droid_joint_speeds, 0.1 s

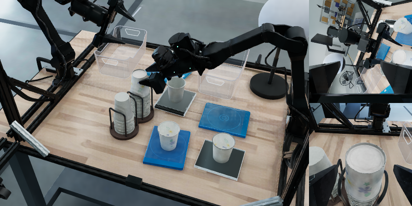R joints 9 108 73 6 5 3, -75 73 185, -6 88 -47, 100 7 -1, 71. L joints -19 54 56 -24 -17 -117, -58 141 339, -1 -94 -34, -34 33 -88, 79. Camera -977 -293 917, 70 26 -66, 34 -94 0

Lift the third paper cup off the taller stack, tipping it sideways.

[-0.01, 0.12, 0.10, 0.01, -0.01, -0.01, 0.18, 0.00, 0.00, 0.00, 0.00, 0.00, 0.00, 0.00]
